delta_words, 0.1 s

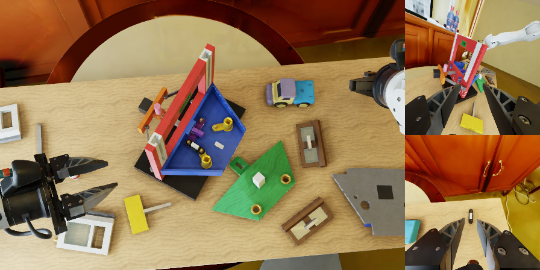R 335 943 392, 2 86 50, 100 -1 -2, 23. L -160 851 187, 92 22 32, 38 -35 -86, 43. Camera 1064, 0 96 29, 100 0 0

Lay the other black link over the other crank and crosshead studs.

R right 1 down 3 away 3 tipaway 0 close 1 L right 0 tipaway 0
